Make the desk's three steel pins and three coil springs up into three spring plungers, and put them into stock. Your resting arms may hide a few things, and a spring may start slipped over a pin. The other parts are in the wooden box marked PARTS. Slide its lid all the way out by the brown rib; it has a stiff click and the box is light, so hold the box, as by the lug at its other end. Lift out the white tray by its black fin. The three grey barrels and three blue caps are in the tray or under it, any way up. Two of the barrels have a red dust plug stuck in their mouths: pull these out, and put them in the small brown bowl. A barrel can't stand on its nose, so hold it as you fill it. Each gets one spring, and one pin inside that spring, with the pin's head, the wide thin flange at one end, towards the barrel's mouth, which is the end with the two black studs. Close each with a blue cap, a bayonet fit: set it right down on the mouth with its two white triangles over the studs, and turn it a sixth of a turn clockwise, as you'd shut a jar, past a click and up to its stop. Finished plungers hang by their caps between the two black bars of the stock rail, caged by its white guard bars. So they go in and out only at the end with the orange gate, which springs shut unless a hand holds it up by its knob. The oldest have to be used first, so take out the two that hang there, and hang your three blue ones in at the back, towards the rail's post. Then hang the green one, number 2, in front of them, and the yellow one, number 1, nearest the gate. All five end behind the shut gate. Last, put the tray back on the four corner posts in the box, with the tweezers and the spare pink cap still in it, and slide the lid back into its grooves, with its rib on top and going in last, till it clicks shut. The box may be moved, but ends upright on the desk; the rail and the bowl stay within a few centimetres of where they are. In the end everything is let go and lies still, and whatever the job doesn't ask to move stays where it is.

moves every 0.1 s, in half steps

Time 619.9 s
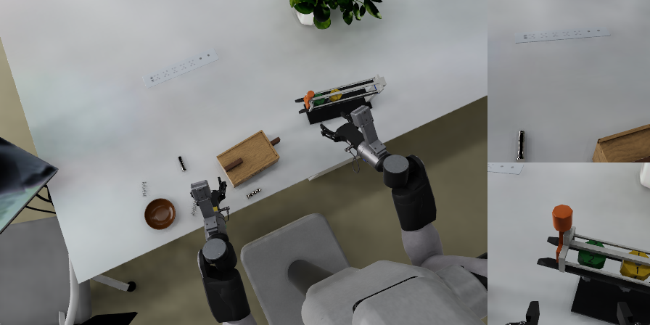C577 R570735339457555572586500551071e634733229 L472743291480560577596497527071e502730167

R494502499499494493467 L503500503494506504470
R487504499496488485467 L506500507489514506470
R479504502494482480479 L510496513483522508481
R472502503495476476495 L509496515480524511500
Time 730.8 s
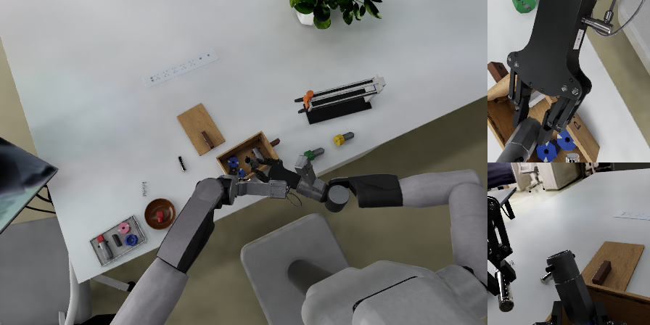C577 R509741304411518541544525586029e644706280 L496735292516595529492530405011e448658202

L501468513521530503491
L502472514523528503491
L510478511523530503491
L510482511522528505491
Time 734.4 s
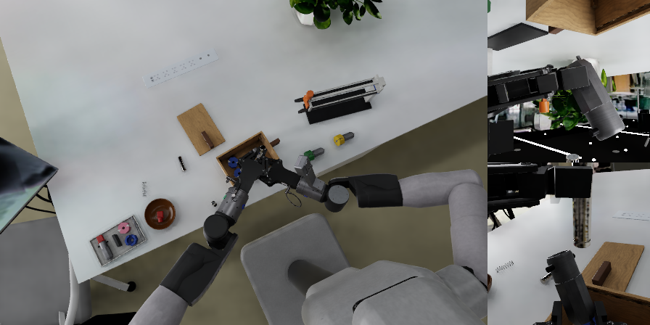C577 R508741304411518541544524586029e644706280 L514713310545525586411501546011e446666189

L498510499
L500506500
hold
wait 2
L503496508493500506491
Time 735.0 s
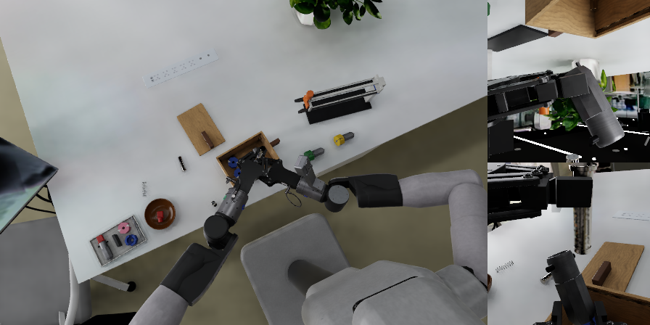C577 R508741304411518541544524586029e644706279 L514715310544526586411501546011e446666190

L508492517485500509491
R500500500499504508490 L517472532479502513491
R501500498497506516490 L520468538473502516491
R502508495492508523490 L520460544472500518491
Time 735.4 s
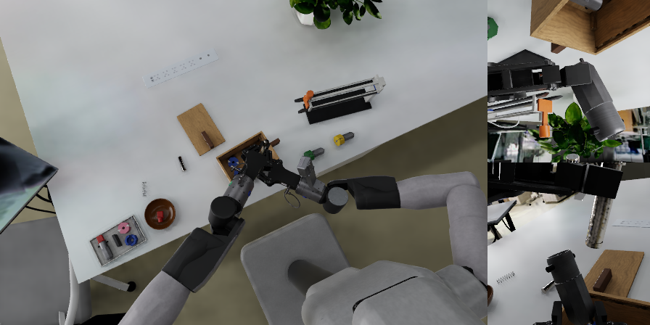C577 R508740304411510544545529585029e643708278 L517714315541547578411502546011e448661199

R504508495489510530490 L519462541472502518491
R503510493490510533490 L521462542472502518491
R503512493490508533490 L518464543472500518491
R501512492490504533490 L520464544472502518491
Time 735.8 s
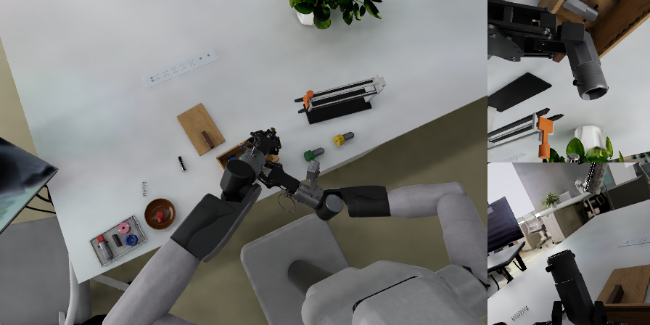C577 R509740303413491549540546580029e640715272 L520710322534569563411502546011e454652215

R502510495490504533490 L518466543472502518491
R502510496494504517490e487528470 L513474530487500510491
R502510496495502515490e488526468 L513476525488500508491
R503504497495500522490 L508486521480500511491
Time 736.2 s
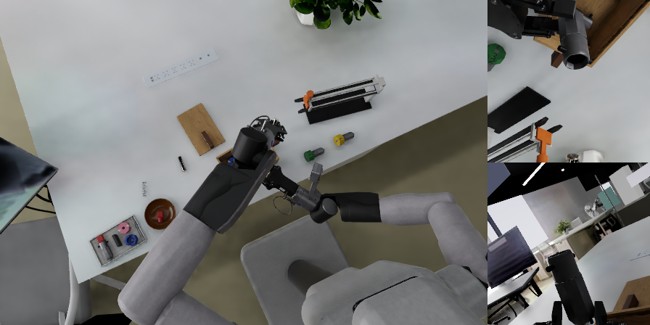C577 R509740303416478550532555577029e636721266 L523706327528581552411501546011e462645226

R503508497494502519490 L514478528483500510491
R503506499495502511490 L508486517490500507491
R500504500e499514478 L505488513493500506491e533464519
Re503512477 L504490511489500504491e539458520
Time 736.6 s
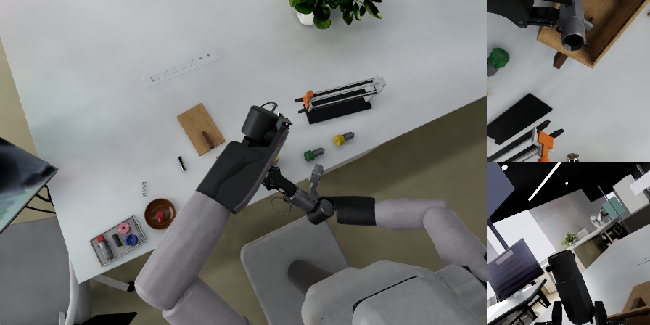C577 R509741303418474551529559576029e634724263 L525704331524587544411501546011e471640234

R503502499 L502486514490500507490
L502488514490500507490
L505488513490500507490
L505488513490500507490e553464519
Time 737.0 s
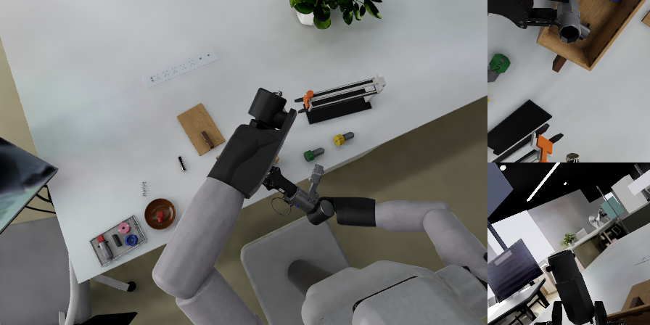C577 R509741302419474552529559575029e634725261 L526703333521591536411502546011e479635238

Re503508484 L505492509e542460508
Re503508484 L494492508
L495496502
L500496500
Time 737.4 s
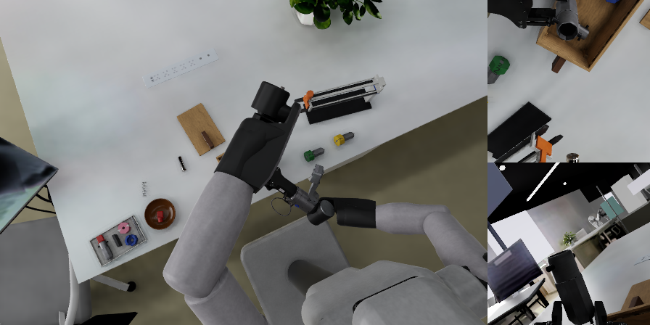C577 R510741302419474552529559575029e634725259 L526702334519592535411501546011e483631239

L500496500
L500496500
L500496500
L500496500
L500496500
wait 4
R514500504503496497490 L484518493497500501490
R526498505504494495490 L465536484494502504490
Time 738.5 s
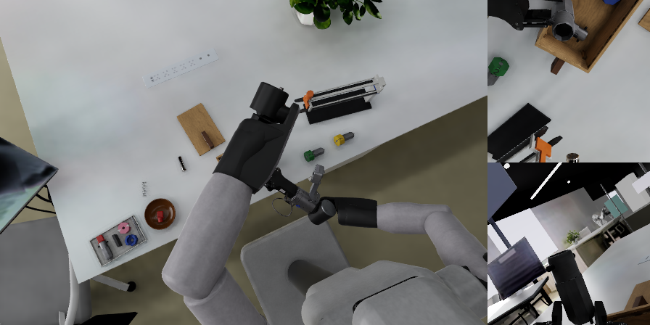C577 R511741302417474550528558577029e636725260 L524703333519592535412500547011e483631239

R538500513507494494490 L453552479493502506490
R539498511507494494490 L452556476491502505490e493494492
R539500511507494494490e539484500 L452556474491502505490e499490493
R538496508506494496490e538484497 L446550478494502508490
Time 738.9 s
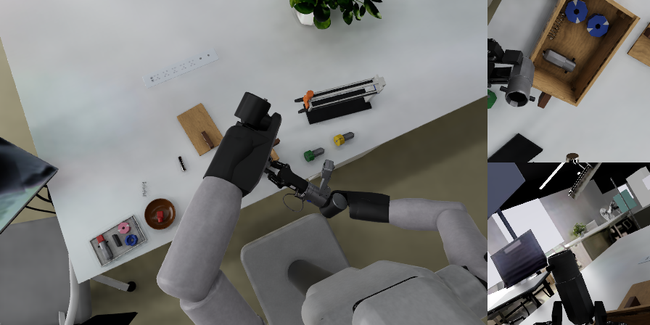C577 R518740303414474544525553581029e644721261 L514714328516594529413500549011e480631237

R541500512506494496490 L451550478492502507490
R539500511507494494490 L452552476491502505490
R541500512509494495490 L453554477491502505490
R540496509508494497490 L450554475491502505490
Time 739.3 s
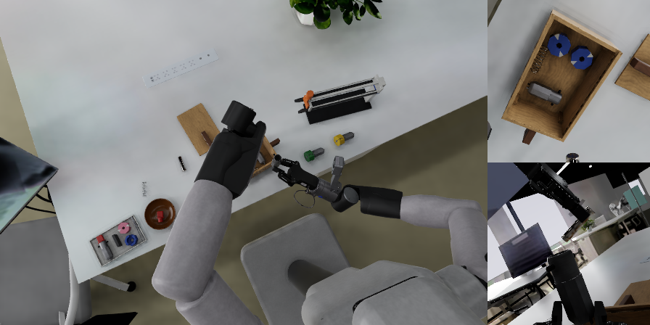C577 R525740304411475538522549585028e650717262 L505724324513596524414499551011e478634237

R538498513508494497490 L452554476491502505490
R539498511508494497490 L449554477491502505490
R540500513508494497490 L452554476491502505490
R540500513510494498490 L452554476491502505490
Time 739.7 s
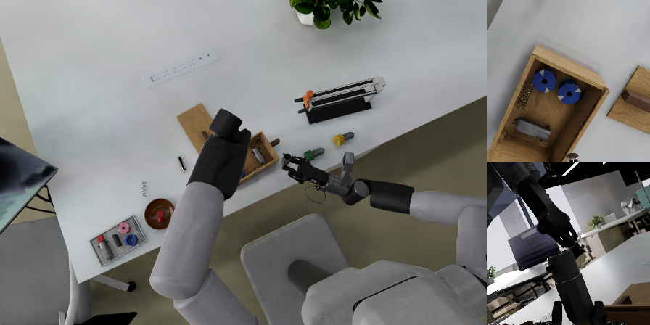C577 R532739305409474532518544588028e655713263 L496733319510598519415499552011e476637237

R540500513510496498490 L451554478491502505490
R540498513509496500490 L451556478491502505490e480540500
R538500513509494500490e518490493 L452554476491502505490e477544498
R526502511e512496492 L458556477491502500490
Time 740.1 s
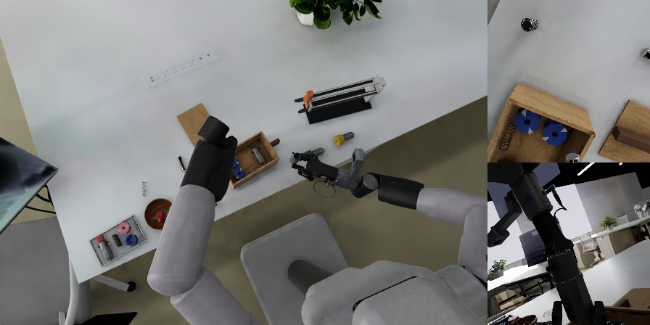C577 R539738307407471525513538592028e658711263 L485745314507599512416499555011e473644237

R511504509 L455556478492502503490
R503504503 L452556476491502505490
R503502503 L456556476491502505490e487546499
R503502503 L455558478493502506490e486554498
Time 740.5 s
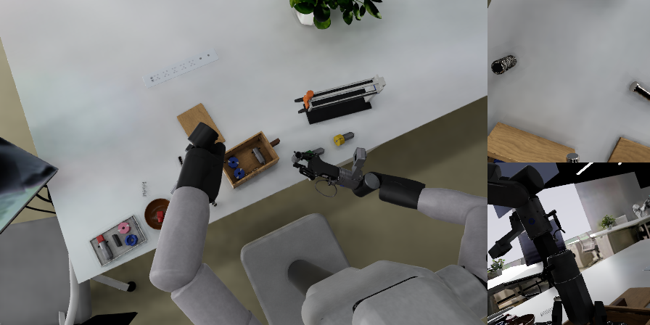C577 R540738307407472525513538592028e659711263 L476754311503600507418498557011e472650238

L464560477493500501490
L463562479492502503490
L464560482492502503490
L472554483495502502490e499552502
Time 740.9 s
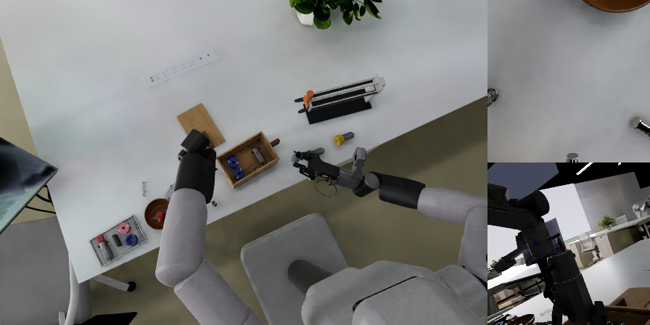C577 R540738307407472525514538592028e659711263 L468766306501600502419500559011e472659239

L479542488497500503490e495546496
L493538492
L495532496
L497528497497502501490
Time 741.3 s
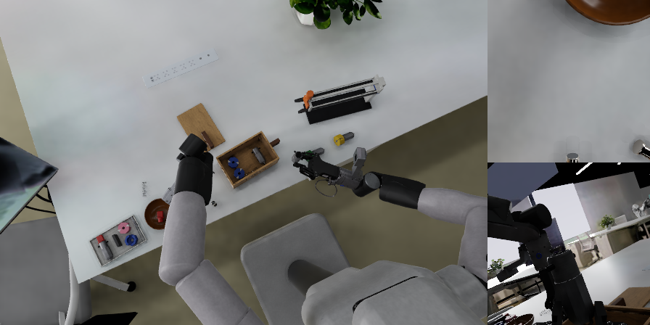C577 R540738307407472525514538592028e659711263 L465773305501600500419500558011e471666239

L496522498
L497520497e501524498
L497518497e498524495
L503518497
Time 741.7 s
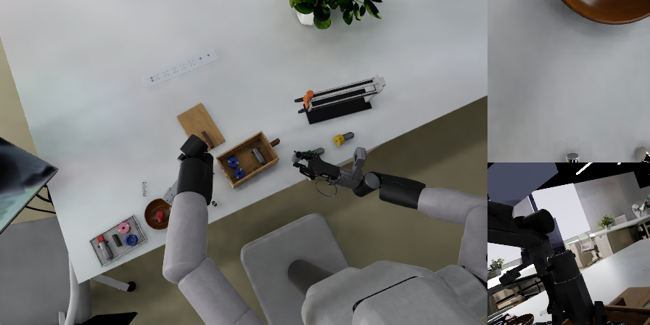C577 R540738307407472525514538592028e659711263 L465776305500600500419500559011e472669239

L501518498
L500516500
L502510501
L503504499
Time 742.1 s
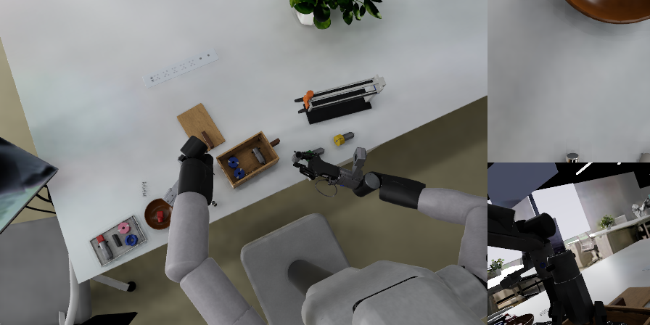C577 R540738307407472525514538592028e659711263 L465778305500600500419500559011e473671239

hold
hold
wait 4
L498502499500500500518
L498502499500500500518
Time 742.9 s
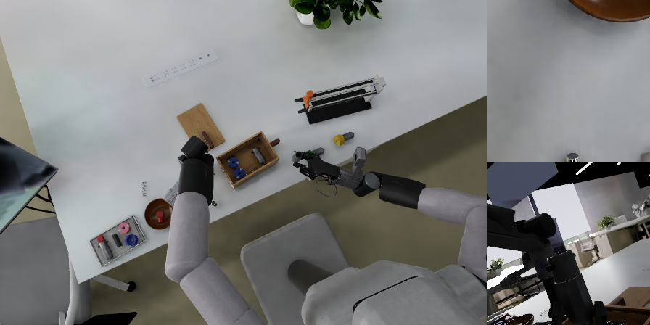C577 R540738307407472525514538592028e659711263 L465779305500600500419500559019e473671239

L498502499500500500515
hold
hold
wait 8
R484500497 L500484500
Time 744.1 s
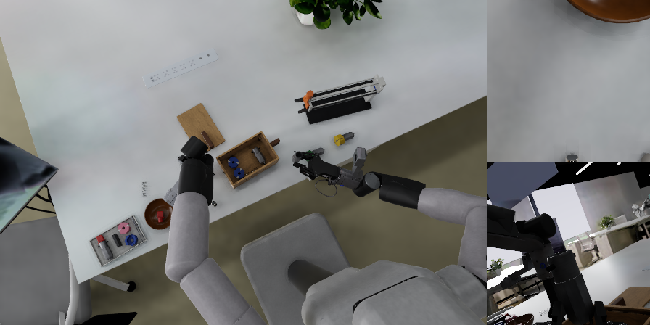C577 R540738307407472525514538592028e659711263 L465779305500600500419500559028e473672239

R469500495 L500470500
R450498489 L507446503504500495500
R440498488 L514430502506502492500
R434496486 L525436502516504483517
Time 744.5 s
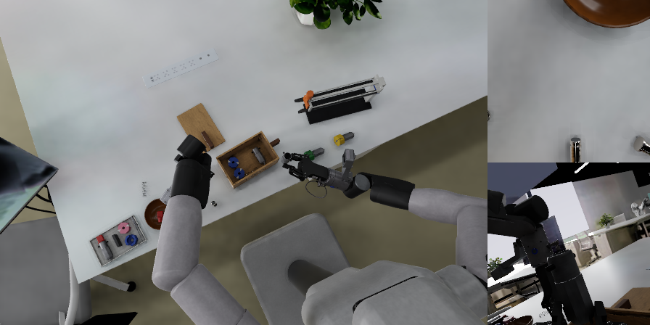C577 R531739306407473526515537592028e653714264 L467769304505600503420502560031e467665234

R434496486 L539448500522506475517
R434498486 L543458493524506471510
R433498488 L545458496526506472500
R458496490e473518492 L544460495525506474500
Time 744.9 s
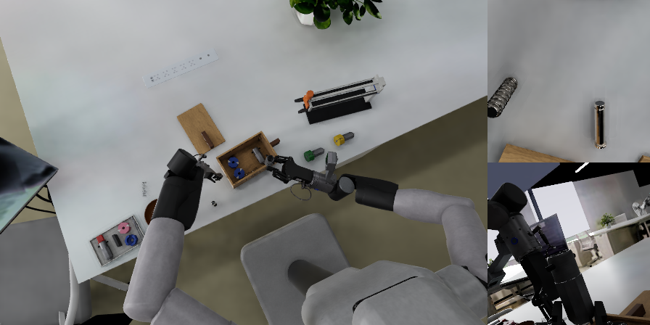C577 R518739304407472526514537592028e645718264 L476761304524595519424507564044e457661222

R485496493e491510490 L544460495525506474500
L544458495526506472500
L544460494526506472500
L543464491525504474500
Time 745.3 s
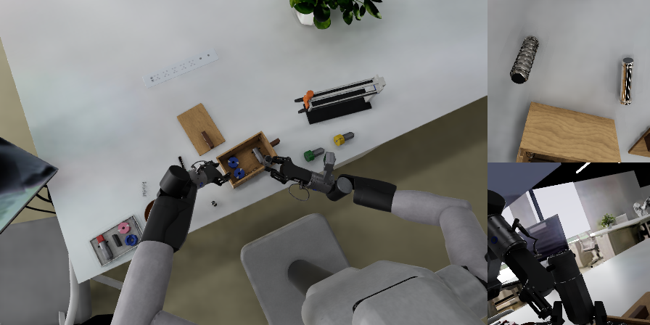C577 R518739304407472526514538592028e644720263 L485752303543583535428508569044e451662210

L543466491525504474500
L545464492527506475500
L543464491527504475500
L543464491525504474500
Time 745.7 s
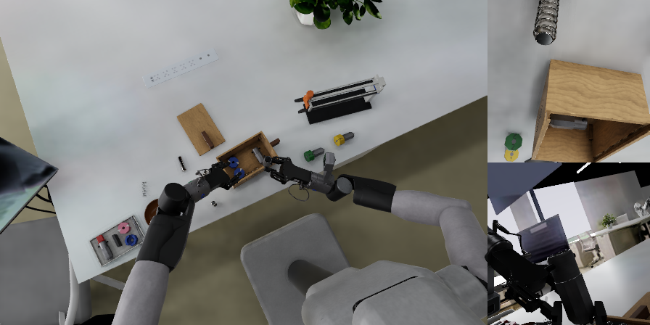C577 R517739304407472526514538592028e644720263 L493745302557567547432507573044e448664201

L543466491525504474500
L543466491527504475500
L543466491526502476500
L525482494513500486500
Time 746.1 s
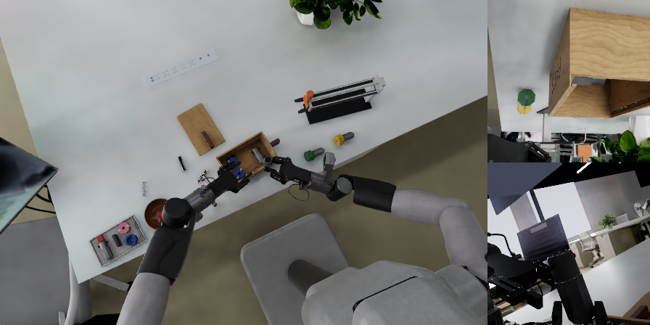C577 R517739304407472526514538592028e644720263 L501738301569546557435504576044e447668195

L523484493513502486500
L528476497518502484500
L527482494515502485500
L517488497509500491500
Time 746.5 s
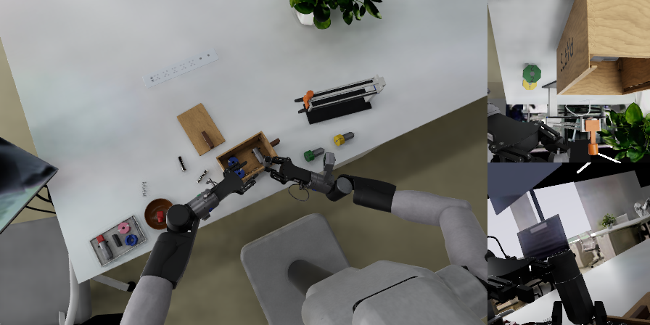C577 R517739304407472526514538592028e644720263 L506734300574532560437502577044e447671193

L512490497505500494500
L516486498508500493500
L516486498509500491500
L514490498508500493500
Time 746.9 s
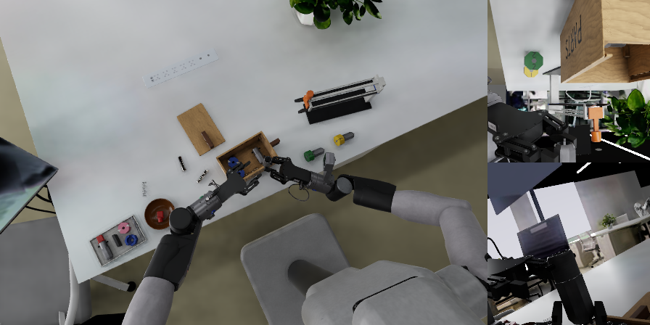C577 R517739304407472526514538592028e644720263 L509731299575524561437501577044e447672192

L512490499508500493500
L513488499508502493500
L513490499505502494500
L509494500
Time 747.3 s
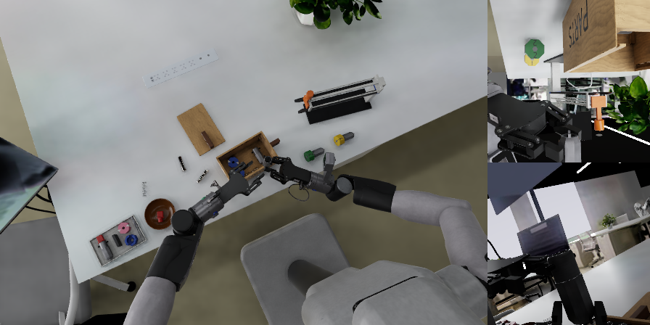C577 R517739304407472526514538592028e644720263 L511730299576519562437500578044e447673193

L504498500
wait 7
L508502506
L518506514
L522508519502498501500
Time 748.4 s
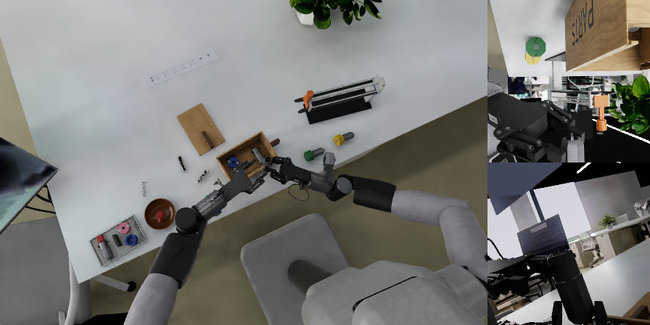C577 R517739304407472526514538592028e644720263 L513730301576518562437500578044e448674195

L522508519
L518506513
L515504511
L510504511
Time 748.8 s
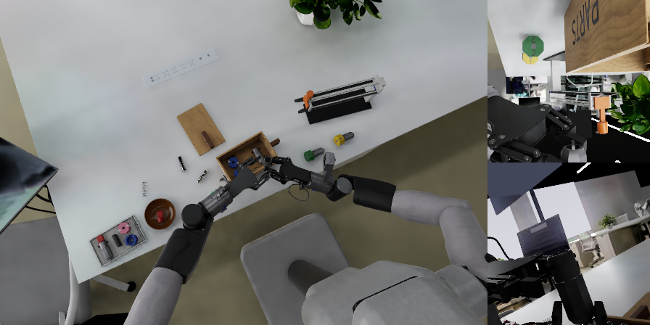C577 R517739304407472526514538592028e644720263 L517731304576517562437499578044e448675198

L509504510
L509506510
L509506510
L509504509
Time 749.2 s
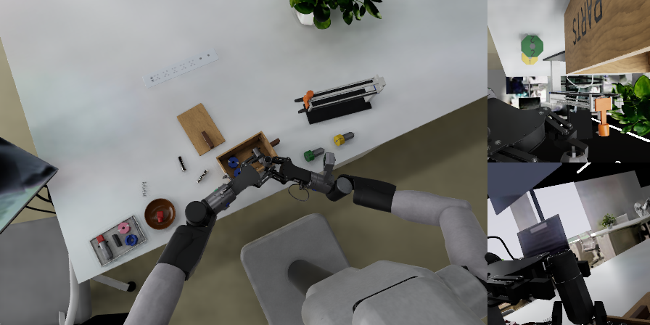C577 R517739304407472526514538592028e644720263 L519731306576517562437499578044e449676200

L504502506500500500468
L501502503500500500468
L499502502500498500480
L500502500500500500488
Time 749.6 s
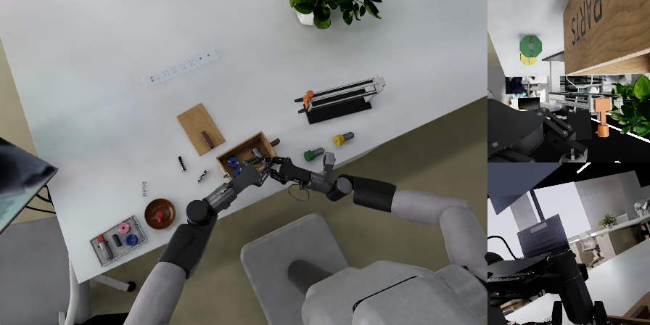C577 R517739304407472525514537592028e644720263 L520731306576517562437499577025e449677200

L500502500500500500488
L500502500500500500488
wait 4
R500498500500502500518
R500498500500502500518
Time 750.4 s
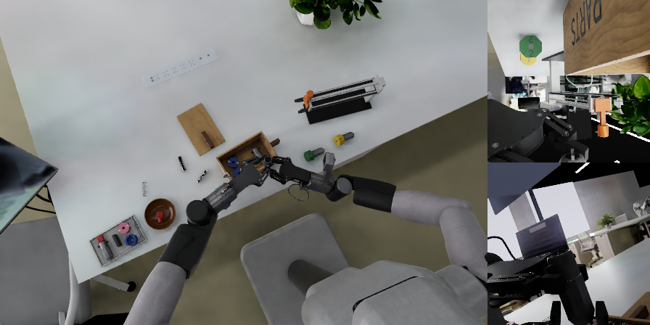C577 R517738304408472526515538592036e644720263 L520732306576517562437499577025e449677201

R500500500500500500514
hold
hold
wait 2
R514504498
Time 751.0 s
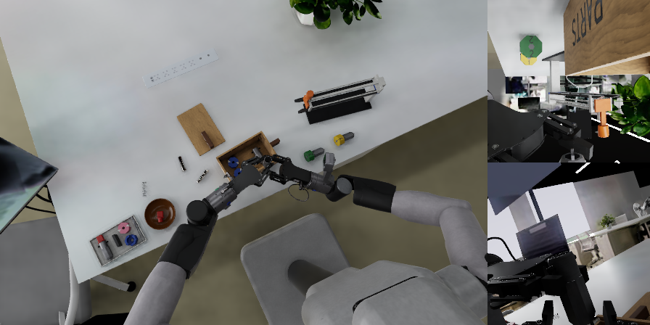C577 R517738304408472526515537592045e644720263 L520732306576517562437499577025e449677201

R527508493
R534508493505500489500
R533502495510500478500
R528492497515496472500
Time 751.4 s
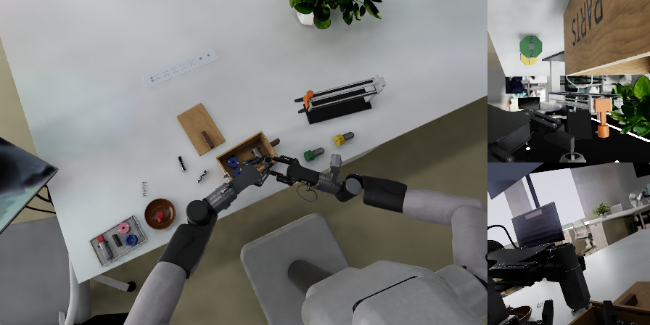C577 R523740303405481525518531593045e652715264 L520732306576517562437499577025e449677201

R519488497518494471500
R516484503518494471500
R514484502518492471500
R514482504519490471500
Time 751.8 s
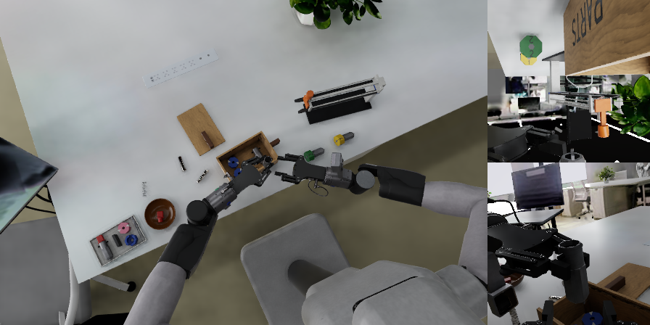C577 R526738303402501518518516597045e660705268 L520732306576517562437499577025e449677201

R514482504519488473500
R515482505519486473500
R515484505520486474500
R509486504513492486500e512482503
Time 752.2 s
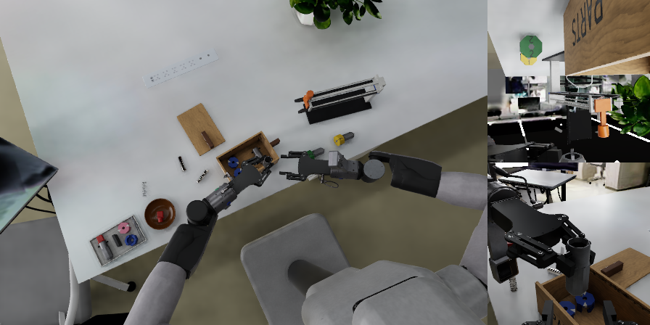C577 R529736303402517510511501599045e665696271 L520732306576517562437499577025e449677201

R503490503
hold
hold
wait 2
R478504499
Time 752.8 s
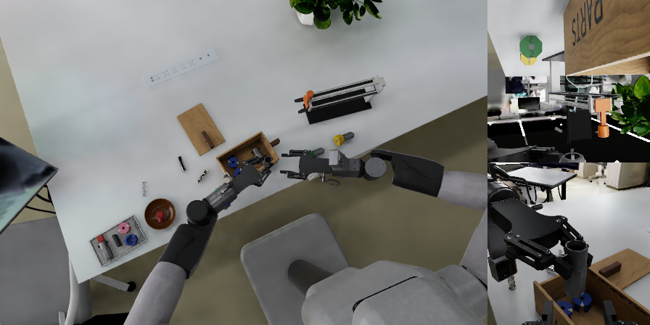C577 R529736303402518510510500599045e664697271 L520732306576517562437499577025e449677201

R461506500
R460504502
R468504503
R474504504
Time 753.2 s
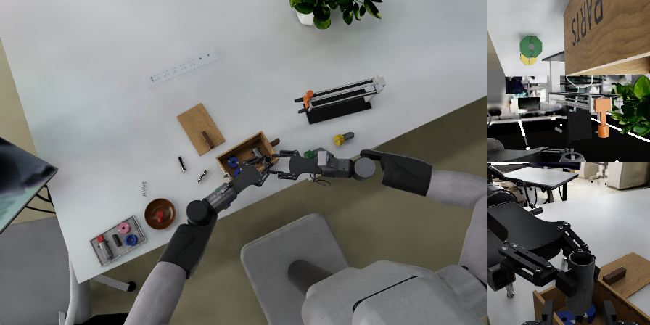C577 R522737303402518510510500600045e659701273 L520732306576517562437499577025e449677201

R479504504
R481504503
R488504503
R490502502
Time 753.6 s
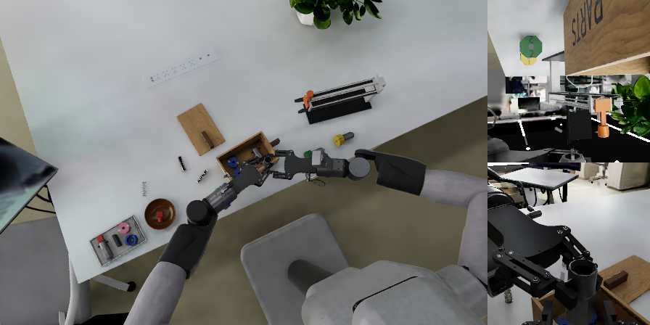C577 R518737304402517510510500600045e657703274 L520732306576517562437499577025e449677201

R488504503
R486504502
R488504503
R492504503500500500467
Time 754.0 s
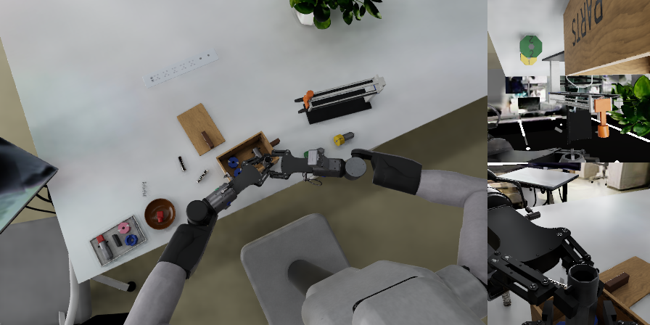C577 R516738304402517510510500600039e655704274 L520732306576517562437499577025e449677201

R497502501500500500467
R500502500500500500478
R500500500500500500487
R500500500500500500487
R500502500500500500487
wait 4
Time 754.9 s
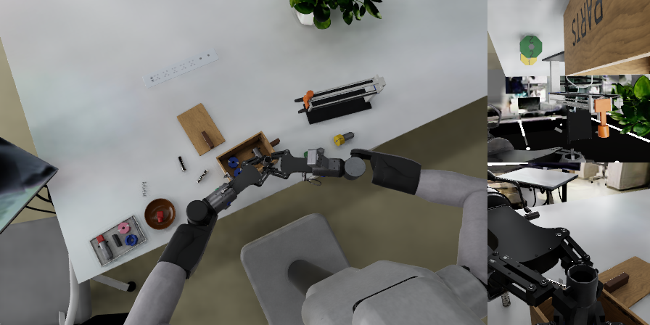C577 R516738304402517510510500600025e654704274 L520732306576517562437499577025e449677201

L500498500500500500526
L500498500500500500526
L500500500500500500519
hold
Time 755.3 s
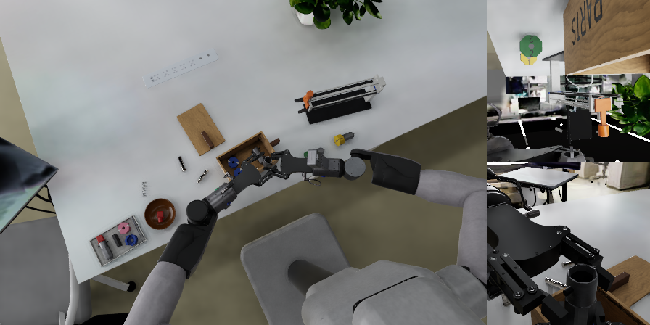C577 R516738304402518510510500600025e654704274 L520731306576517562437499577049e449676200

hold
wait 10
L480490482
L460482467
L444486459495498506485
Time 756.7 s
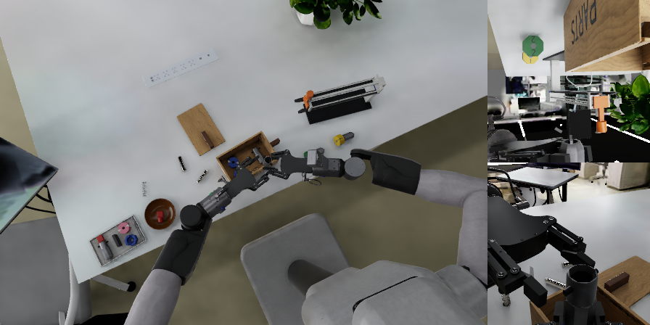C577 R516738304402518510510500600025e654704274 L514730302576518562436500577047e448674195

L442494459488498512485
L452496465489498510490
R496500500496506498490 L457510474485496515500
R491502500490514498490 L456530471476494520500
